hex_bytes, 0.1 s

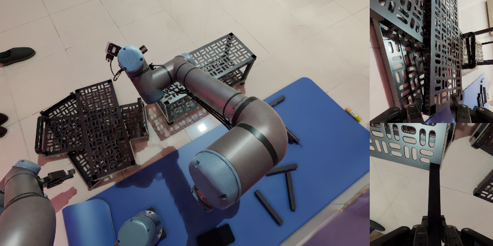R -229 658 603, -22 70 68, -79 27 -54, 22. L -515 879 126, 68 59 44, 56 -80 22, 48. Camera 1003, 0 92 40, 100 0 0

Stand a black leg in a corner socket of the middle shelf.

8137E97F07E97C883DFFD80080080080080080071D
